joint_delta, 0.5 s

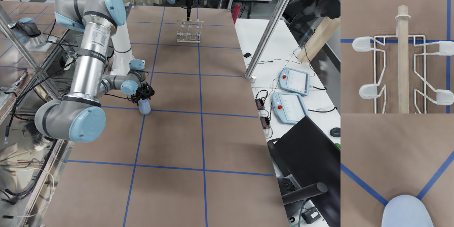R joints 14 -110 130 -66 99 129, 199 -403 93, 1 0 -100, -78 -63 0, 87. L joints -63 -95 -111 -91 -129 -37, 485 519 202, 0 0 -100, 0 -100 0, 37. Camera 415 -1135 1006, -3 58 -81, 100 6 1

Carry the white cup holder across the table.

R499500502499499501501 L501499499502500499501
